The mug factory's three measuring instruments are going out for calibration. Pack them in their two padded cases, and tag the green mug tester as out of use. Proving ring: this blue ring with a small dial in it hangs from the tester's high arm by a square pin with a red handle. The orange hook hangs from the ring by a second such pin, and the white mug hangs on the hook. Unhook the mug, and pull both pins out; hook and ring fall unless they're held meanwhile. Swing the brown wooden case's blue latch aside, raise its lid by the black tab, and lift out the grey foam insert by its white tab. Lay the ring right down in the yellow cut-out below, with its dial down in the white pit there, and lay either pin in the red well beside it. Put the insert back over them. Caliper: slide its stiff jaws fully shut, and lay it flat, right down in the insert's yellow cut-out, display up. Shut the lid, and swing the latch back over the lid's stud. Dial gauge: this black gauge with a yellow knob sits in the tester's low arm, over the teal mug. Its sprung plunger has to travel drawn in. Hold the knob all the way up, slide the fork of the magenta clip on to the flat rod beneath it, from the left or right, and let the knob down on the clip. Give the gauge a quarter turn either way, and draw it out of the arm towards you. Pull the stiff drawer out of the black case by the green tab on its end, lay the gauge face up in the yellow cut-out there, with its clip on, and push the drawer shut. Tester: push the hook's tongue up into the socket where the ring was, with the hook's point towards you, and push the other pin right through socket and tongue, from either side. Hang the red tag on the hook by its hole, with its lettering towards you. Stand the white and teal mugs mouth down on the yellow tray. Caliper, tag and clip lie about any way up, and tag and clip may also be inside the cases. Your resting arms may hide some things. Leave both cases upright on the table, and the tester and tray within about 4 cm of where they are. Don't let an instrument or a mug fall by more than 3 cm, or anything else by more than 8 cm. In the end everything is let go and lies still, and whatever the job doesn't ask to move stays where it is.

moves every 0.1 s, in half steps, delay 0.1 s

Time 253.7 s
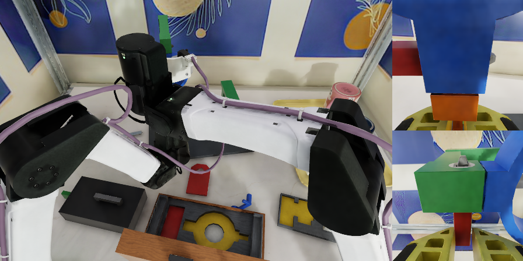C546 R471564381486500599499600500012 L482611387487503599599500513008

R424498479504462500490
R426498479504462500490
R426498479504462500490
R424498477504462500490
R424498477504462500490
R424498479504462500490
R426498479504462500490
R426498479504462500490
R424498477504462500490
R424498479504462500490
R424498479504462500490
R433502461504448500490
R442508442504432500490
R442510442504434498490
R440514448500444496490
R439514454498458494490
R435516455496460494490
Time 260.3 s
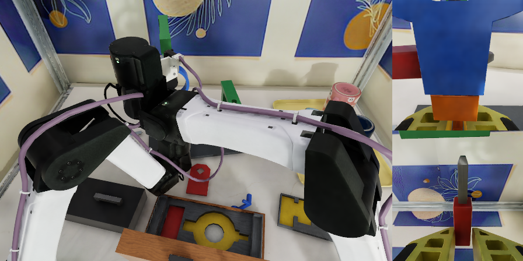C546 R461564378470499595499600501012 L482619387487502599599500513008

L497504490500516500494
L501502488500530500494
L503502482500542502494
L501492482500548502494
L507472481506552498494
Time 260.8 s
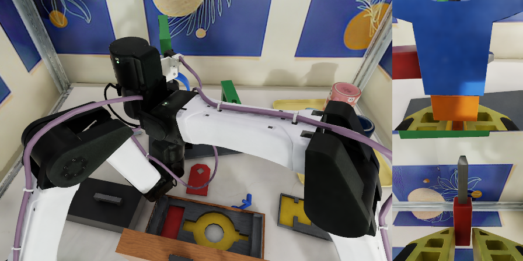C546 R461564378470499595499600501012 L483625386499506600600502501008

L513454479510554493494
L518446477511556491494
L520446474511558491494
L520448472511558491494
L520450470512558493494
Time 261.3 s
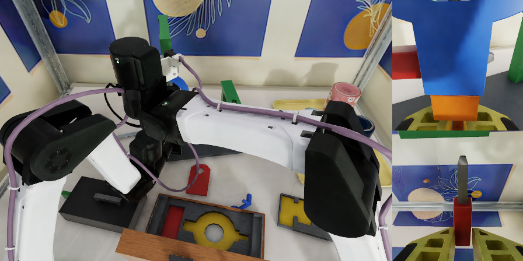C546 R461564378470499595499600501012 L483626385529509595596502471008

R503494484 L520450466512558493494
R504488468 L521450464512560493494
R508490447494494494490 L521448460514560493494
R517472431489488493490 L521448458514560493494
R533462427483484489490 L517450463514546493494
